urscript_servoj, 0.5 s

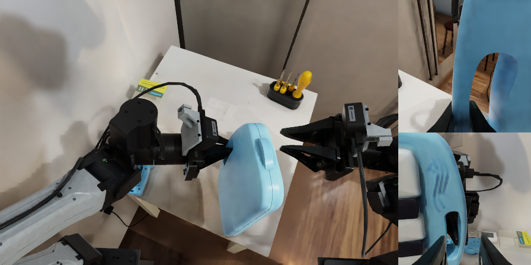R joints 17 68 22 62 -68 15, 210 -84 270, 8 99 11, 100 -8 0, 28. L joints -35 71 34 19 47 9, 214 10 219, 12 -97 -20, -99 -13 6, 11. Camera 14 52 709, 43 4 -90, 4 -100 -2
servoj([0.2923, 1.1800, 0.3833, 1.0794, -1.1834, 0.2636]) # right
rq_move(181) # right
servoj([-0.6138, 1.2343, 0.6013, 0.3393, 0.8150, 0.1570]) # left
rq_move(226) # left

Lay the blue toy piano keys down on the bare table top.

servoj([0.0973, 0.8336, 0.4298, 0.3111, -1.1089, 0.0648]) # right
rq_move(169) # right
servoj([-0.5859, 1.4030, 1.0075, -0.4745, 0.6075, 0.4815]) # left
rq_move(255) # left
